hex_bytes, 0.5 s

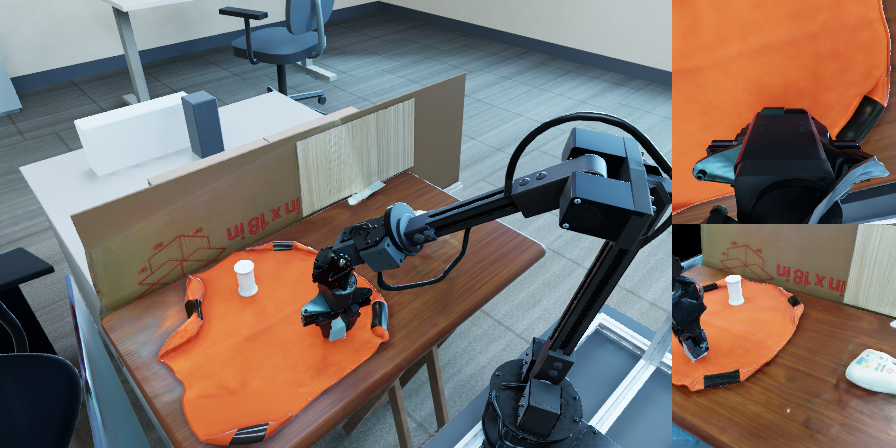R -5 498 435, -10 98 16, 91 2 42, 24. Camera 521, 0 60 80, 100 1 0

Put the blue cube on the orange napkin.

7F78007F98198408073FA
